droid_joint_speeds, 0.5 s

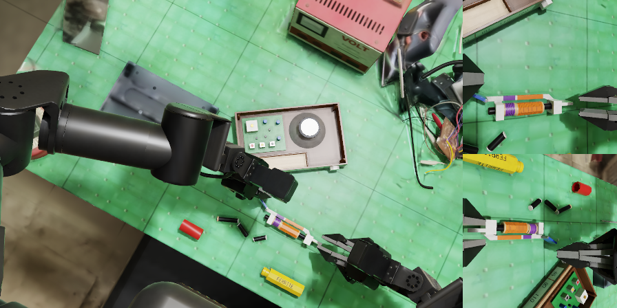R joints -27 -60 77 -97 -20 -1 32, 275 -149 55, 0 71 -71, 100 0 0, 16. L joints -43 38 -87 -104 23 41 -24, 313 15 48, 0 -51 -86, -100 -1 0, 0. Camera 202 35 1059, 14 8 -99, 48 -88 0

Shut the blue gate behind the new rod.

[0.02, 0.10, 0.01, 0.10, 0.03, -0.02, -0.02, 0.86, 0.00, 0.00, 0.00, 0.00, 0.00, 0.00, 0.00, 1.00]
